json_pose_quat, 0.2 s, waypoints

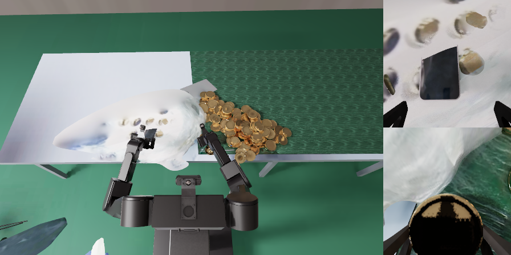R 526 -87 31, 39 18 -90, 44 -90 1, 72. L 469 277 168, 64 -18 -75, -26 -97 1, 99. Camera -116 -24 1392, 47 2 -88, 0 -100 -2
{"right": {"position": [0.526, -0.087, 0.031], "rotation": [0.047, -0.950, -0.221, -0.214], "gripper": 0.072}, "left": {"position": [0.469, 0.277, 0.168], "rotation": [0.049, 0.927, -0.121, 0.353], "gripper": 0.099}}

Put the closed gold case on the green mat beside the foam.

{"right": {"position": [0.523, -0.082, 0.018], "rotation": [0.051, -0.950, -0.226, -0.210], "gripper": 0.032}, "left": {"gripper": 0.100}}
